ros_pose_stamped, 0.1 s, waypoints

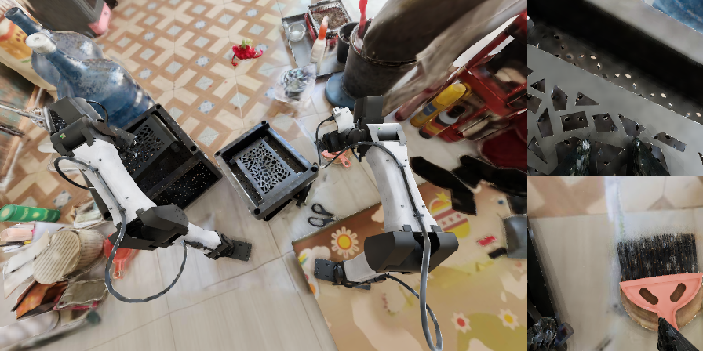R 461 -119 204, 46 26 -85, 50 -87 0, 66. L 261 585 305, 18 57 -80, 98 -17 10, 28. Camera 89 16 777, 31 15 -94, 19 -98 -10
right_pose: {position: {x: 0.4610, y: -0.1187, z: 0.2039}, orientation: {x: -0.928, y: -0.249, z: -0.268, w: 0.069}}
right_gripper: {position: 0.0661}
left_pose: {position: {x: 0.2610, y: 0.5853, z: 0.3051}, orientation: {x: -0.715, y: -0.623, z: -0.271, w: 0.165}}
left_gripper: {position: 0.0278}

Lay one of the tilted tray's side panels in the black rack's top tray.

right_pose: {position: {x: 0.4613, y: -0.1193, z: 0.2037}, orientation: {x: -0.928, y: -0.248, z: -0.268, w: 0.069}}
right_gripper: {position: 0.0664}
left_pose: {position: {x: 0.2659, y: 0.5862, z: 0.2901}, orientation: {x: -0.716, y: -0.607, z: -0.300, w: 0.171}}
left_gripper: {position: 0.0000}
